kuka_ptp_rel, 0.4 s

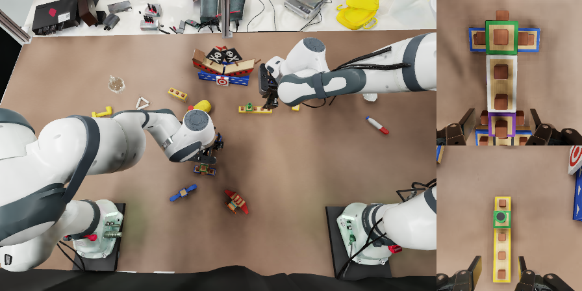R joints 6 27 27 -120 3 153 -63, 504 -171 87, 0 26 -97, 100 -2 0, 50. L joints -78 22 19 -133 -8 157 136, 296 85 50, 8 -1 -100, 15 99 1, 72. Camera 10 0 946, 31 4 -95, 1 -100 -4

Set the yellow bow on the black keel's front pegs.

R: GRIP(50.4)
L: PTP_REL {A1 -0.59, A2 -3.07, A3 0.95, A4 -0.53, A5 2.03, A6 -2.37, A7 -1.37}
L: GRIP(71.9)
